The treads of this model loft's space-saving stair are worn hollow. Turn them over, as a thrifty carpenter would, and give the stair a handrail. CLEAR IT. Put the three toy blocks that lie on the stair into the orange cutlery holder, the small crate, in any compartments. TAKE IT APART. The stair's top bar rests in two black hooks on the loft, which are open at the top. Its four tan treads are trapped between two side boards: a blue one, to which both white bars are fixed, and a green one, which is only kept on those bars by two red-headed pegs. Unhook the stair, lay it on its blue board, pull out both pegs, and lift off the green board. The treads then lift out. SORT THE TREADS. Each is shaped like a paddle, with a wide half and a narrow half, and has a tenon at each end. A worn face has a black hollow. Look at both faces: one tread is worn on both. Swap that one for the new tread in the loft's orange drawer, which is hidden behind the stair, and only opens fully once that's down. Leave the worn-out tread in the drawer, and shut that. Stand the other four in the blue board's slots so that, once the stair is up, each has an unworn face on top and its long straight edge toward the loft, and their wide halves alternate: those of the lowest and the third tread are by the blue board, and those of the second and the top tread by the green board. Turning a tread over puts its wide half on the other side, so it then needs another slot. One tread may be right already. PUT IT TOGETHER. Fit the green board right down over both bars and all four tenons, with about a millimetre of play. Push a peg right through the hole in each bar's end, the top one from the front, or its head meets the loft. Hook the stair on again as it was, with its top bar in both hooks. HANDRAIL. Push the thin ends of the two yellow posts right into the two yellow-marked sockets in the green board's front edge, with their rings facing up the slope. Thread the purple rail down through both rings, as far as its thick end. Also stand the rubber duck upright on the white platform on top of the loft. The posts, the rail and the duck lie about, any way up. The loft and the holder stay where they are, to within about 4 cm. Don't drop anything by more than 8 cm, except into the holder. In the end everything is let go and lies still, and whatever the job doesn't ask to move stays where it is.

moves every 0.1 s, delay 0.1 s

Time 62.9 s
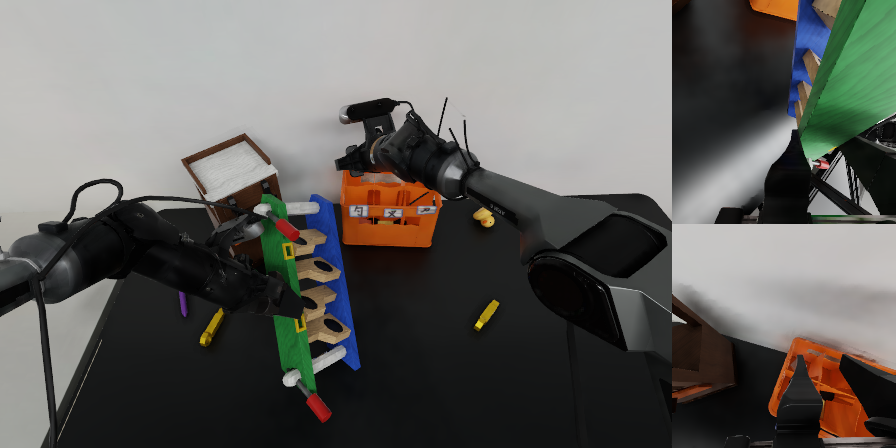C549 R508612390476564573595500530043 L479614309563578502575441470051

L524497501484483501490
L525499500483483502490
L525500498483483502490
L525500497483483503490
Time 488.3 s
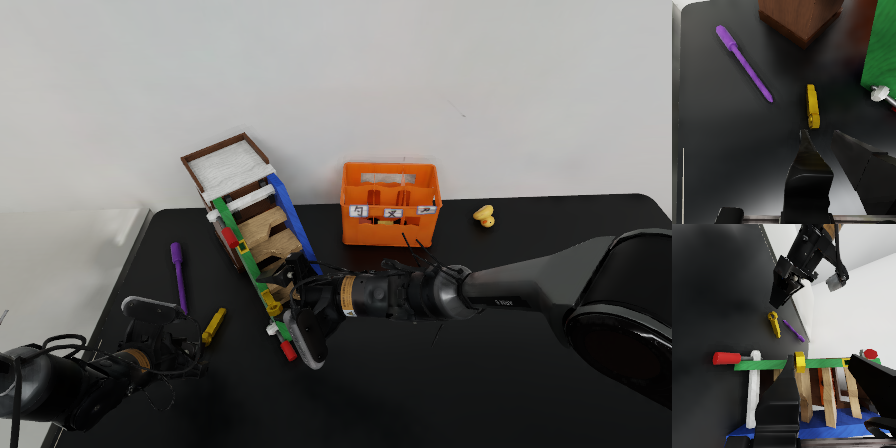C549 R467624321410539522473414543066 L432648311514582555596501473031

R508518500497501494500 L504493507505500497500
R508518500497502494500 L504494507505500497500
R511516499497502494500 L505494508506501497500
R515515498497501493500 L506494508507501497500
R525510496497502493500 L507494510509501496500
R535508494496503493500 L507494511511501496500
R540506502495508494500 L507494512512500495500
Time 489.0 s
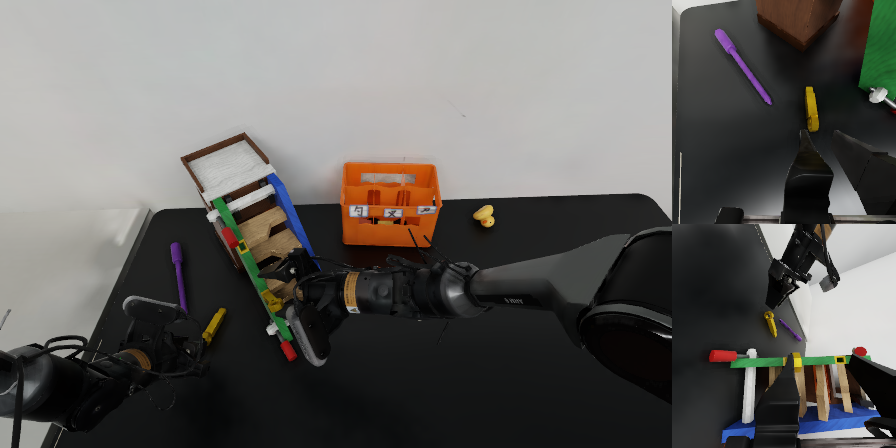C549 R469621321410538523474413542066 L433648312516581557596501472031

R541504512494513495500 L507494513513500495500
R539505523492518495500 L507493513513500495500
R539507530491521495500 L506493512513500495500
R533514526491518494500 L504492510511500496500
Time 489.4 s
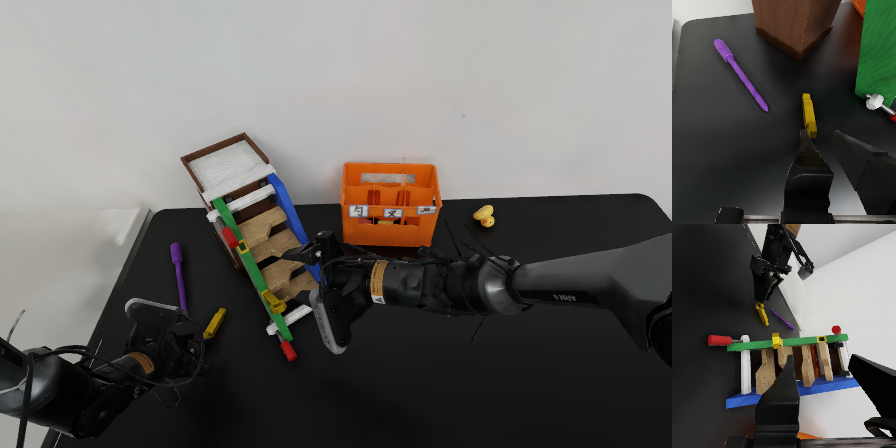C549 R478614326412535533482413546066 L434649314519576563596500472031

R534516525489518494500 L504492509510500496500
R537517525488520495500 L504492509510499496500
R533518520489517495500 L504492508509499497500
R537518520488518496500 L502492508508499498500
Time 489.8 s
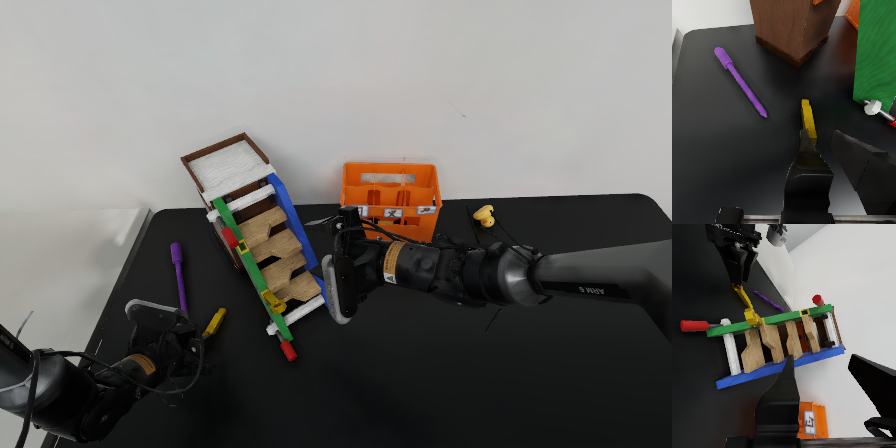C549 R486610335419535547494415553066 L435649316521571567596499471031

R540517521487519496500 L501492506506499498500
R535519516488516495500 L502492505506500498500
R538519516486517496500 L502492505505499498500
R541519516485519498500 L503492505505500498500
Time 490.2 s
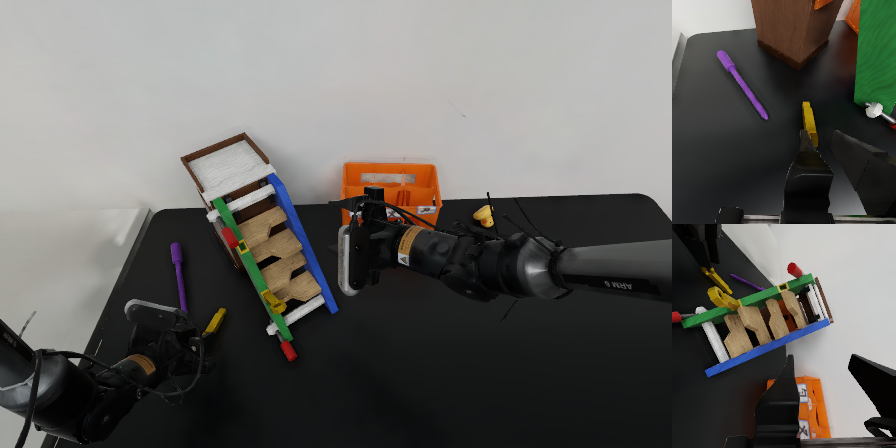C549 R494607343427535558507419558066 L435649316521570568596499472031

R535521510486515497500 L503492505505500498500
R538521510485517498500 L503492505505500498500
R541520510484518499500 L503492505505500498500
R547519510482521501500 L503492504505500498500
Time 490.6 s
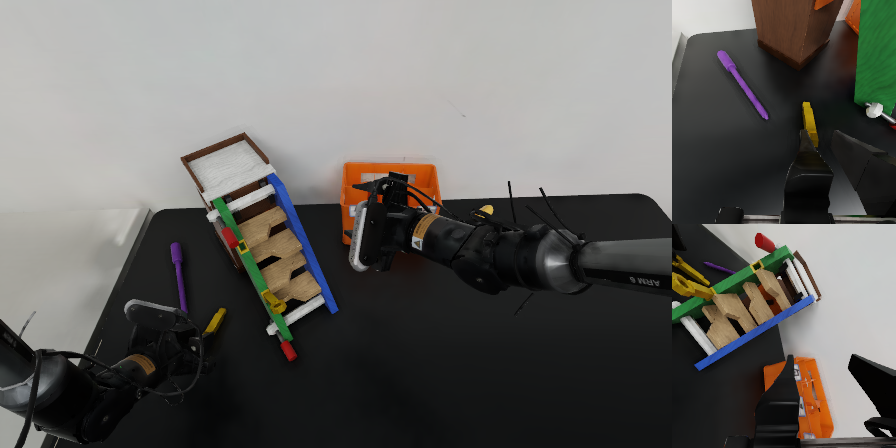C549 R503604349436536567522424562066 L435649316521570568596499472031

R549519508480521503500 L503493504505500498500
R548520504479520504500 L503492504505500498500
R546521501479520505500 L502492505505500498500
R544522497478519507500 L502492505505500498500
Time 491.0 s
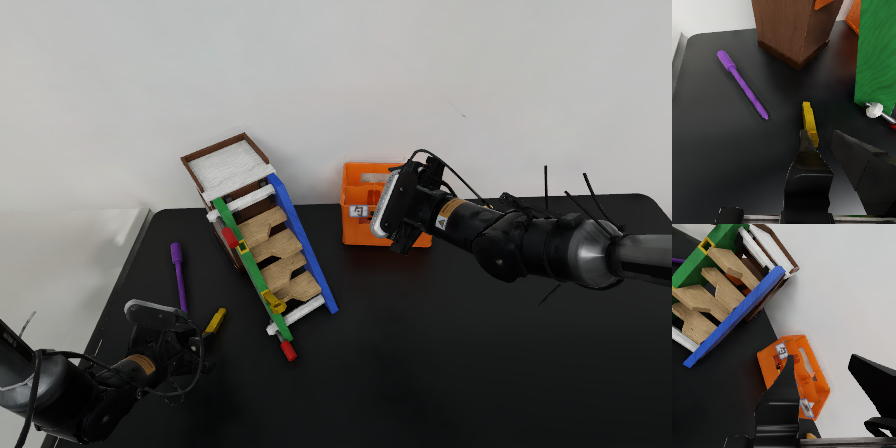C549 R515601355448540576542435563066 L435649316521570568596499472031

R542522494478518508500 L503492505505500498500
R539522491478517509500 L504492504505500498500
R536522489477516510500 L504493504505500498500
R534522487477515512500 L503492505505500498500
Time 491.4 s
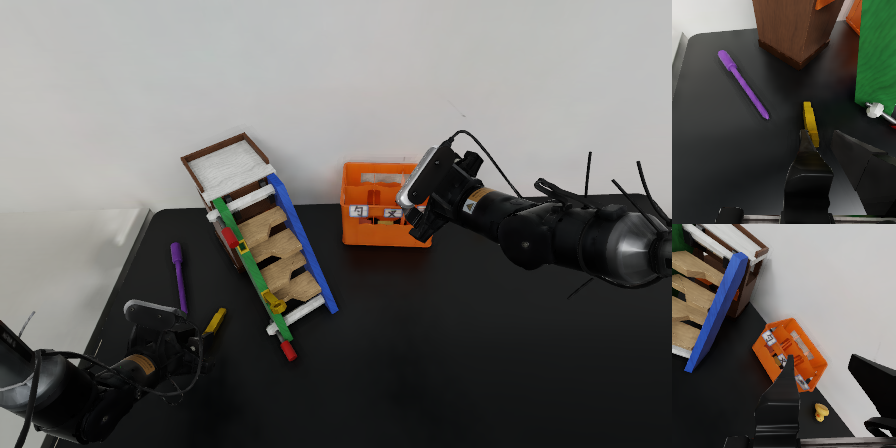C549 R527599356458544580563451560066 L434649316520570568596499472031

R532522485477515512500 L503492505505500498500
R531522484478515513500 L504492505505500498500
R530522483479514512500 L504492504505500498500
R530522481478515513500 L503492505505500498500
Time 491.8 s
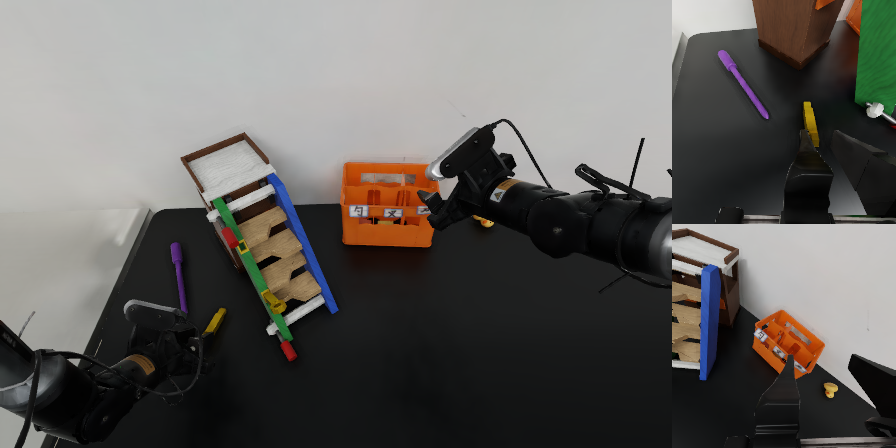C549 R536596356464548580580472553066 L434649316520570568596499472031

R529522480478515513500 L503492505505500498500
R528522479478515514500 L503492505505500498500
R527522479479516514500 L504492504505500498500
R526522478479516514500 L504492504505500498500
